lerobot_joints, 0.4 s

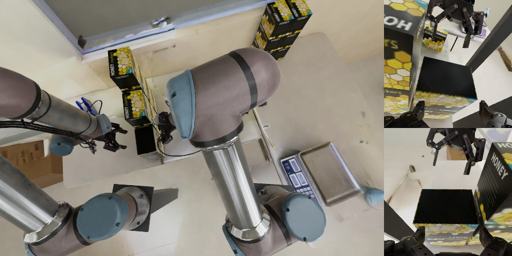R joints 119 -40 124 -184 -51 107, 333 211 282, -14 62 -77, 98 21 -1, 88. L joints 117 -49 133 -146 -127 -75, 297 369 281, -11 -69 -72, -93 -18 32, 88. Camera 83 1 1175, 29 4 -96, -1 -100 -4
{"right_j1.pos": 118.7, "right_j2.pos": -39.8, "right_j3.pos": 123.5, "right_j4.pos": -183.9, "right_j5.pos": -50.8, "right_j6.pos": 107.0, "right_grip.pos": 100, "left_j1.pos": 117.1, "left_j2.pos": -49.1, "left_j3.pos": 132.7, "left_j4.pos": -146.1, "left_j5.pos": -127.0, "left_j6.pos": -75.2, "left_grip.pos": 100}

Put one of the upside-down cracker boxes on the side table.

{"right_j1.pos": 118.9, "right_j2.pos": -39.1, "right_j3.pos": 124.1, "right_j4.pos": -185.4, "right_j5.pos": -51.0, "right_j6.pos": 107.3, "right_grip.pos": 100, "left_j1.pos": 117.0, "left_j2.pos": -48.3, "left_j3.pos": 133.4, "left_j4.pos": -147.4, "left_j5.pos": -127.1, "left_j6.pos": -75.3, "left_grip.pos": 100}
